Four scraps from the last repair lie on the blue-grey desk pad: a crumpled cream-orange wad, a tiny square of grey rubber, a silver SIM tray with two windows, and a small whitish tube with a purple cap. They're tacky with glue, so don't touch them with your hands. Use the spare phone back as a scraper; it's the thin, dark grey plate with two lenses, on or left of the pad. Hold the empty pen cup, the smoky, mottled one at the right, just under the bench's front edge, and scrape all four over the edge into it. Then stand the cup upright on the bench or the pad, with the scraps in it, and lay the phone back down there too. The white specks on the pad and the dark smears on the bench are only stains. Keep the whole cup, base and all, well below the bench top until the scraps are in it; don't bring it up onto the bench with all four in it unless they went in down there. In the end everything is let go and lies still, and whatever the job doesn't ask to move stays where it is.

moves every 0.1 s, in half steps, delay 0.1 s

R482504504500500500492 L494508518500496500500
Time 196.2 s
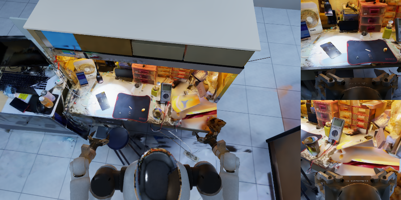C565 R586795328474558577595499533103e586753183 L415795324517557580598500480102e421748176

R465508511502498500492 L489516537502490500500
R442510515504496502494e514496503 L487524555504488500500e467534535
R436512518e520496506 L485530561502486498500e460534543
R429516514502494502500 L485532561502486498500
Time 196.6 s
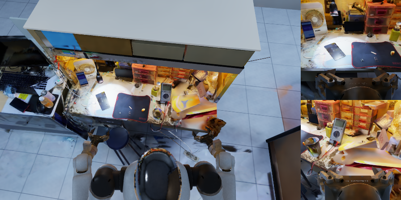C565 R578798331474557578594499533095e587754183 L412799334510556582599501488102e418754182

R428514516502494502500 L484532563502486498500
R430512520504496502500 L484532563502486500500e475544554
R428512520504496502500e516514520 L482532565502484500500e469536555
R451508512e525504514 L493522539502492500500
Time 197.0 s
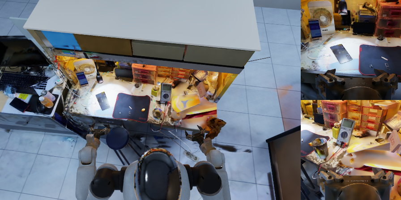C565 R565801334472556578594499535095e588757186 L409804347500554584600501499102e414763192

R449508512502494502500 L492522541502492500500
R442510517 L483528555502486500500
R430514520502496502500 L484532567502484498500e482538565
R453510512 L490524541500490498500e466508539
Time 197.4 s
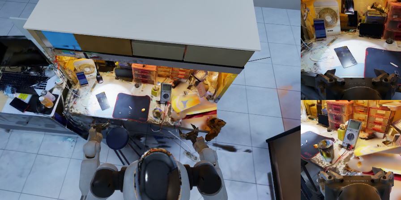C565 R553803338469554578593499538095e590760190 L406810358493553585600500508102e412770203

R453510512502496502500e508516519 L488522541500492500500
R446516515e508520525 L485528553502488500500
R430518518502496502500 L482532567504484500500
R453510510 L488526541502490500500e484512543
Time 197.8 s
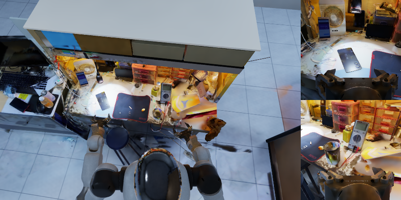C565 R544806340468553578592499539095e590764193 L403814367486552585599500516102e410774211

R455512510502496502500 L490524541500490500500e476508544
R446516515 L483528553500488502500
R430518520502496504500 L486532565502486500500
R453510512e504518524 L486524541502490500500
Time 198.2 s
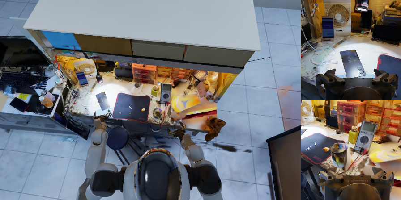C565 R533808343465552578591500541095e588770198 L401818377479550584597501524102e410779222

R459514514e508520529 L488526541502490500500e498512546
R448518522502496500500 L483530553502486500500e501516560
R433522526 L484532565502484500500
R458516518 L488524541500490500500
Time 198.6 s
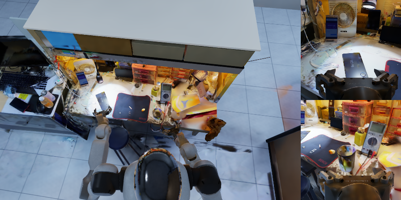C565 R524811347464551578591500542095e587775204 L398823388471549582595500533102e412783233

R470516519502498500500 L491524535500492500500
R476520526e507520537 L487522537502490502500
R474520526e508520541 L493520539502490500500e506506547
R478516520 L491520529500492500500e499502538
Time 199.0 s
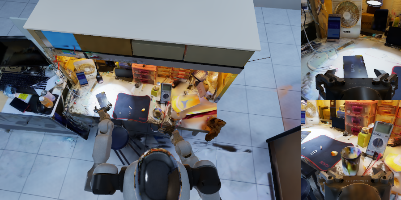C565 R518815352463550578590500543095e584779211 L396827396466548581592500539102e415785242

R482512517 L490514525
R489510513 L492510517500496500500
R491508511e512506521 L497510514
R493508509e518504522 L499508514500496500500
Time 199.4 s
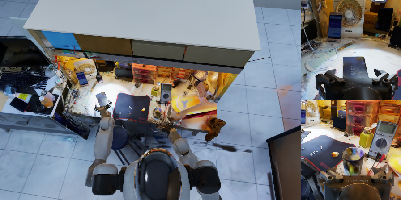C565 R516816354463550578591500542095e585781214 L395829399464548580591500541102e416786247

R493508507 L497506512
R495508508 L499506512
R495506510 L497506512500496502500
R493506509e513504517 L497506512
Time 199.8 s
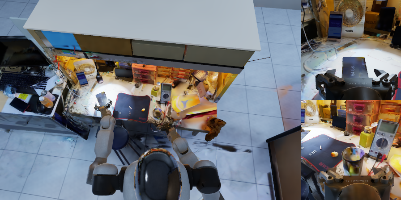C565 R515818356463550578590500543095e587782218 L394830401461548579590501543102e416786250

R493504505e517502518 L501504510e495498512
R498504502 L498504504e492496505
hold
hold
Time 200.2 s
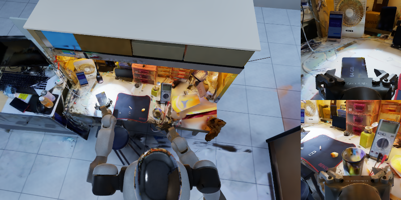C565 R515818357463550578590500543095e588783220 L394831402461548579590501543102e417786252

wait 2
R495508512 L495506510
R490516523 L490514519
R483524537 L485524529
R478526540 L483528529
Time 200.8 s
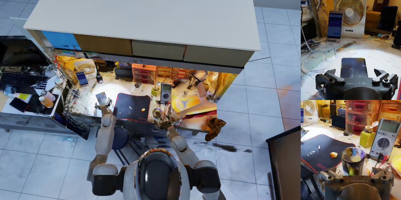C565 R513821362463550578590500543095e587784224 L392833406461547579590501544102e417786255

R483520531e504512541 L486522519
R488516525e511506537 L493518509
R490516523 L497514506
R490516521 L500512504
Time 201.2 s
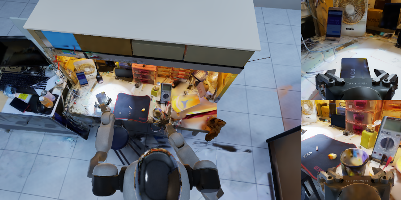C565 R511824367463550578590499543095e586787230 L390836409461547579590501544102e417786258

R490512517 L502510502
R491510513e510502523 L502510502
R493504507e516498520 L502506502
R497504506 L502506502
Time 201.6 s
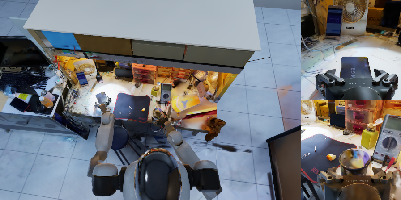C565 R509826369463550578590500543095e586787234 L390838409461548579590501544102e417786259

R497506508 L504506502
R495508510 L504508500
R493506509 L504508500
R493506507e512498519 L504506500
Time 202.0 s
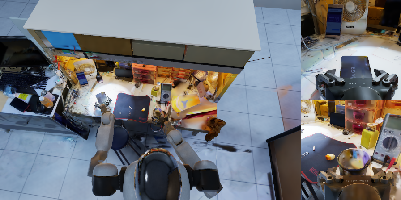C565 R509827371463550578590499543095e587788237 L390839409461547579590501544102e417786259

R495502506500500502460e515498517 L504504500500500498460
R500502502500498500460 L504504498500500498460
R500500500500500500467 L502506496500500500468
R500502500500500500483 L504508496500500500480
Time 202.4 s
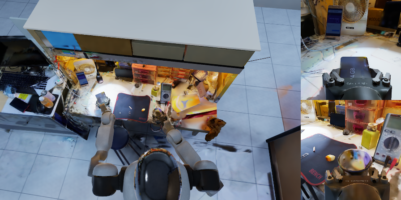C565 R508828372463550578590500543071e588787239 L390838410461546579590501544081e417786259

R498502498500500500482 L502508496498500500480
R498502498500500500482 L502508496498500500480
L502506496
L502506498
L502506498
L502506498
L502506498
L502506498
L502506498
L502506498
L502506498
L502506498
L502506498
L502506498
L502506498
R500494500 L502484498498502504490
R500486500500496500490 L502462500495506508490
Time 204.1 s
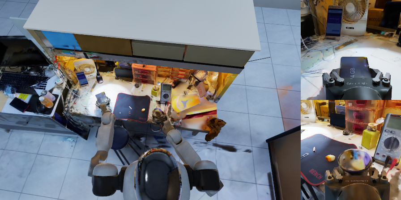C565 R508828371462550578590500543071e589787239 L391838409461548579590503543081e415785259

R498476498500494500490 L508450501493516515490
R500466500502494500490 L510442505492524521490
R490460495502490500490e532490519 L515442507494530526490
R483462486502486500490e538486519 L518444506494532526490
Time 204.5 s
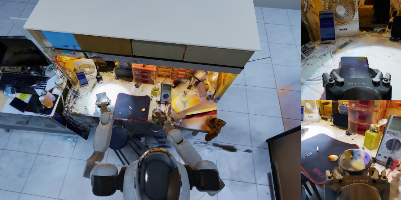C565 R507825370459551576588501548071e591786239 L393832408467550580594517529081e409782257

R472472475504484500490 L520450504494532526490
R463482465502486502490 L520446506496532526490
R461490460502486500490 L524450504496532524490
R461490458502484500490e525488508 L526452504496532526490e431444506
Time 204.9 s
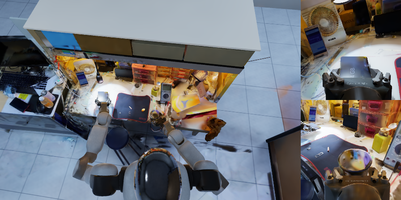C565 R500822363451550571583500556071e597784241 L397826407477551583594534505081e396774256

R463492461502484500490e529488513 L530456503496532526490e435440510
R463490463502484500490 L534454505496532526490
R461488462502484502490 L540456504498532526490
R461488462502486502490 L544458504498532526490
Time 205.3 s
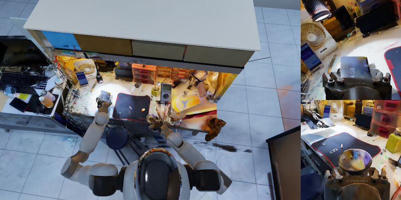C565 R493822354443551565576501565071e600783242 L403821405486553584585551483081e386764257

R463490463502486500490 L546464502498532526490
R461490460502484500490e517492516 L546462502500532526490
R463492463502484500490e517492518 L546464500498532524490e464448521
R463494465502486502490 L548466500498534524490e468448523
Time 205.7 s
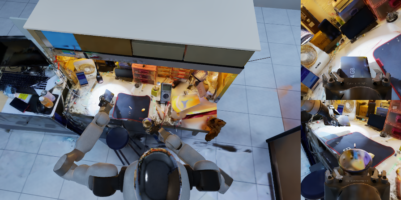C565 R485823346437551559569500573071e602782243 L412819403495555583568563463081e379755260

R464508473502488502490 L546462502502534526490
R468524479502490500490 L550466500502534526490
R476540494 L552468499502534524490
R480544502 L550466500502532524490
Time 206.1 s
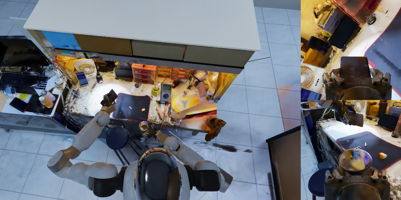C565 R479827340433550555564500577071e601782245 L420815402503556582545573448081e375748263

R485548509 L551470496502532526490
R485548509 L554470497502534526490
R485550507 L554472497502532526490
R485550507 L554474497502532526490
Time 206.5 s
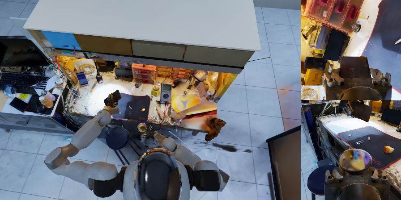C565 R476839341433550555564500577071e597785246 L430813400510559580514578440081e373742268

R485550509 L559478495502532526490
R487548509 L557478495502532526490
R487548509 L561480495502532526490
R485550509 L563482495502532528490e510504523
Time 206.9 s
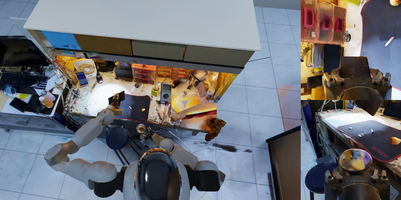C565 R473849342433550555564500577071e592787248 L440812398514563576485578439081e374741272

R485548509 L563484493502532526490e512508523
R485548509 L563484491502532526490
R487544511 L559482493504532526490
R487542513 L563482493502532526490
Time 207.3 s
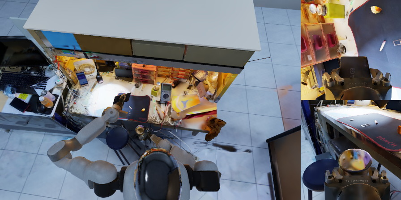C565 R470858342433550555564500577071e588788249 L450811396517566573461573444081e376741277

R488528521500504500490 L559486493502532526490
R490516525500508500490 L559482495502532526490
R491502529502510502490 L555488491502532526490
R493496532502508502490 L555486493502534524490e518504528
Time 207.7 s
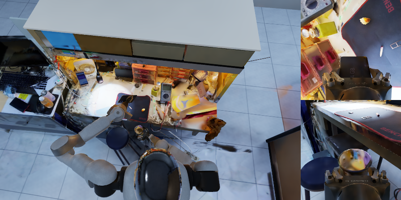C565 R468863345435550557567501575071e583790251 L460811394519570569437563454081e379741284

R495494534502508500490 L551490492500534526490e518506528
R495492534502510500490 L549488494502532526490
R496492526502508500490 L546488498502532524490
R498494520e498500520 L545494494498534526490
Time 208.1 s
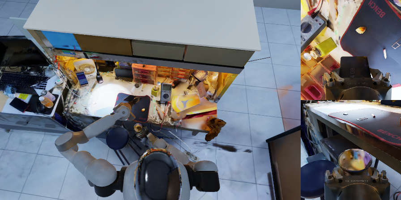C565 R466863350439550561571500571071e579791252 L471812391522575562416547473081e383741291

R501494516e508498523 L538494497500532524490
R501494512 L532492501500528520490
R501494508 L522496500499520516490
R501494506 L520490504501518514490
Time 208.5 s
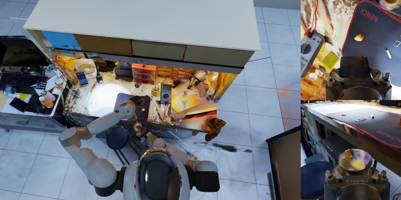C565 R466863351439550561571500571071e579791254 L477812390522579557407535488081e386740296

R501494506 L516492501501516512490
R501494506 L514492501501514510490
R501494506e511496517 L512490503501512508490
R500496504e512496519 L510490503501510508490
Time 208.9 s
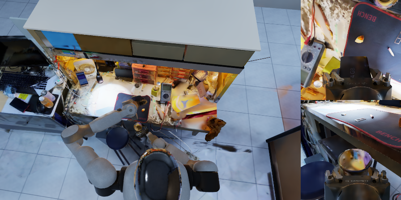C565 R467863351439550562571500570071e580791255 L480813389522581555404529495081e389740299

R498496502 L510490503501510508490
L512492503501512508490
L508492505501510506490
L502490504502506502490
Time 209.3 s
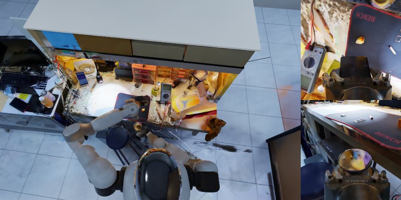C565 R467862352439550562571499571071e581790256 L482813389521582553403525500081e390739301

L500490504
L497490506
L497490506
L498490504
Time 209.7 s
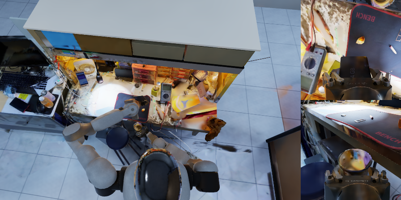C565 R466862351439550562571500571071e581790256 L482813389522582553403525501081e390739301

L500492504
L502494502
L502496502
hold
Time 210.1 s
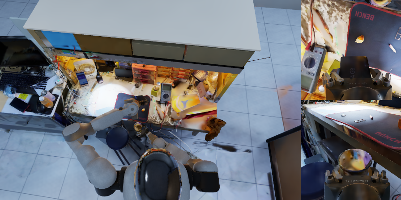C565 R466862351439550562571500571071e581790256 L482812389522582553403525502081e390739301

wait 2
L502504498502506504490
L504510498503510508490
L508524495505520512490
L512532495507528517490
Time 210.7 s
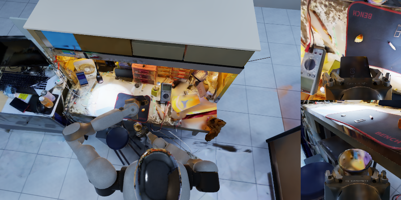C565 R466862351439550562571500571071e581790256 L483814389522581554403518514081e390738302

L508538495506528521490
L511538493506530521490
L509536493504528518490
L503532494505522516490
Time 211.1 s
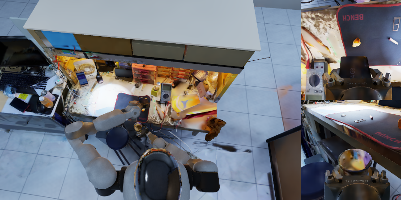C565 R466862351439550562571500571071e581790256 L485820388522582553405505532081e392738304

L502526498503512508490
L502526496500506504490
L498518500500502502514
L498512498500500502508
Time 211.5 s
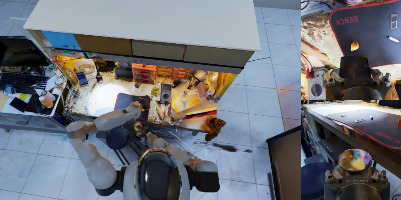C565 R466862351439550562571500571071e581790256 L486823388522581554408500538082e392738305

L498508496500498500506
L498508496
L498508496
L498506498
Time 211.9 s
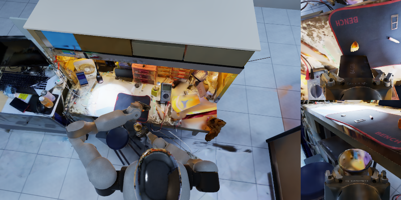C565 R466862351439550562571500571071e581790256 L486824388522581554407500538089e393739305

L503504508
L508502521
L506500519498500500471
L501498510500500500471
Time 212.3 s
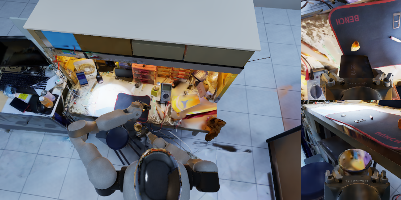C565 R466862351439550562571500571071e581790256 L487825390522582553408500538082e394739306

L500498504500500500479
L500498502500500500481
L502498502500500500481
L500498502500500500481
L493496483
L487492467
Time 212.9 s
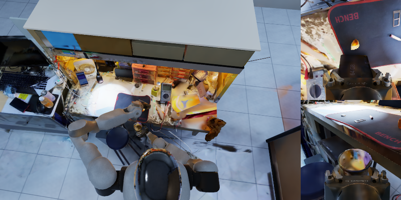C565 R466862351439550562571500571071e581790256 L486824390522582553407500538081e393738305

L482494452
L483500442
L481504440
L485502442
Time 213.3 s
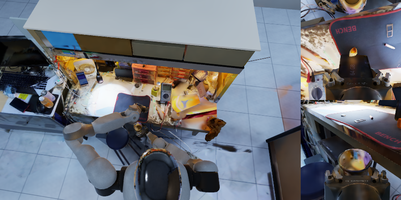C565 R466862351439550562571500571071e581790256 L482823381522582553407500538081e388737301

L491500463
L493500467
L491500469
L489502467
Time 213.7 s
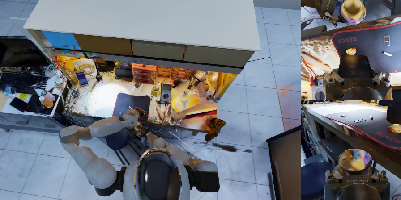C565 R466862351439550562571500571071e581790256 L479823373522582553407500538081e384736296

L492502473
L495500486
L497502488
L495500488
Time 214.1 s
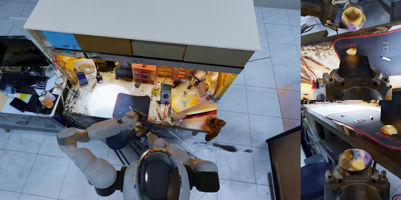C565 R466862351439550562571500571071e581790256 L479823370522582553408500538081e382736294

L493502483
L493502483
L495502486
L495502486
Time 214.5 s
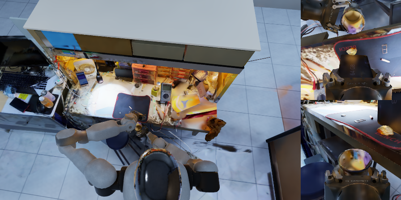C565 R466862351439550562571500571071e581790256 L478823368522582553408500538081e381736293

L497502490
L499502494
hold
hold
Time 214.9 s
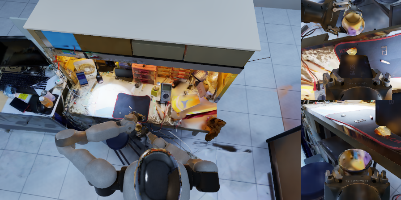C565 R467862352439550562571500571071e581790256 L477823366522582553407500538081e380735291

R508500499 L491500483
R514500497 L485500469
R512502497 L486502459
R504502496 L489500461
L489500463
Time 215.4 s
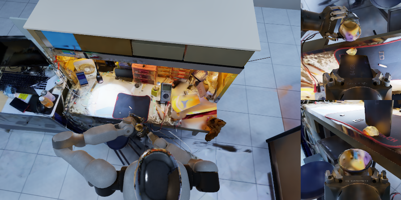C565 R468862351439550562571499571071e582790256 L474823360522582553407500538081e378734288

L489500465
L491500467
Re507498513 L492500471
Re509496515 L493484487
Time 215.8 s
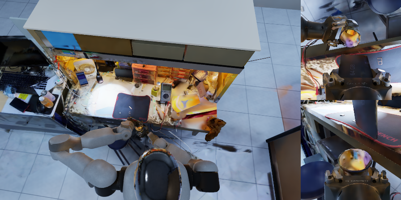C565 R468862351439550562571500570071e583790256 L472823354522582553407500538081e375732284

L496468500500498500490
R482498500 L483470535502492500490
R466500499 L473480558502488500490
R466500499 L469492554500490500490e500506498
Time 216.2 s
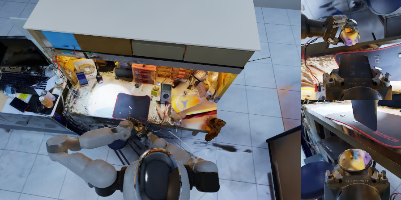C565 R464862351439549562571500571071e581790258 L468819360519582554406500533081e374731283

R464504499498498500490 L469494555500490500490e502508498
R458506502 L465502557500488500490
R454502502500496500490e475502532 L464500561502488500490
R449502504e473500538 L464498561500488500490
